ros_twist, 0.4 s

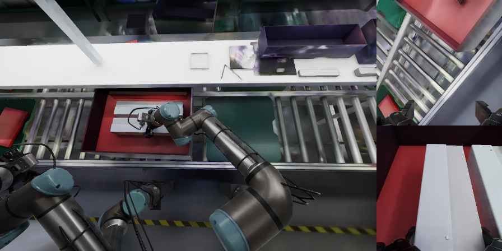R 394 285 232, 2 60 -80, 100 -2 1, 88. L 170 637 454, 29 37 -89, -73 -51 -45, 88. Camera 152 -4 1039, 29 6 -95, 2 -100 -5

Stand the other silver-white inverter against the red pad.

right_twist: {linear: {x: 0.001, y: -0.001, z: 0.051}, angular: {x: 0.00, y: 0.00, z: 0.00}}
right_gripper: {position: 0.088}
left_twist: {linear: {x: 0.000, y: 0.000, z: 0.000}, angular: {x: 0.00, y: 0.00, z: 0.00}}
left_gripper: {position: 0.088}
